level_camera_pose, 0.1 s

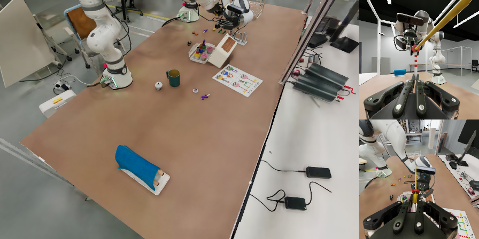R 211 491 1132, 42 64 64, 83 0 -55, 17. L 225 578 1154, -77 -15 -62, -63 -1 78, 8. Camera 858, -2 81 59, 100 3 0
R553623533542564564583500445017 L556644538423485438437499578008

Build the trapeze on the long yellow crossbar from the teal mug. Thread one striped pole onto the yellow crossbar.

R553623533542564564583500445000 L556645539423486438437499578000
